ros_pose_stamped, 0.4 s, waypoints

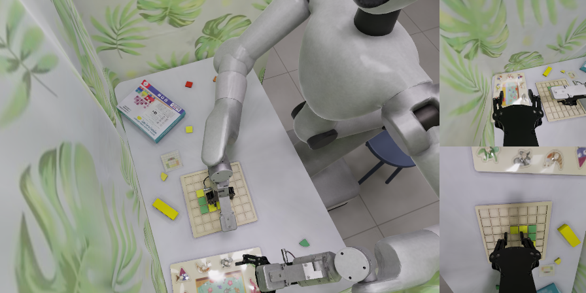R 399 136 47, 2 16 -99, 100 -10 0, 35. L 428 378 242, 78 -14 -60, -17 -99 1, 71. Camera 482 351 985, -14 -39 -91, -94 34 0
right_pose: {position: {x: 0.3986, y: 0.1362, z: 0.0466}, orientation: {x: -0.739, y: -0.669, z: -0.061, w: 0.054}}
right_gripper: {position: 0.0347}
left_pose: {position: {x: 0.4283, y: 0.3781, z: 0.2424}, orientation: {x: 0.892, y: -0.075, z: 0.443, w: 0.043}}
left_gripper: {position: 0.0706}

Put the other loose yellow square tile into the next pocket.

right_pose: {position: {x: 0.4069, y: -0.0290, z: 0.0484}, orientation: {x: -0.768, y: -0.639, z: -0.030, w: 0.029}}
right_gripper: {position: 0.0350}
left_pose: {position: {x: 0.4282, y: 0.3781, z: 0.2422}, orientation: {x: 0.892, y: -0.075, z: 0.443, w: 0.043}}
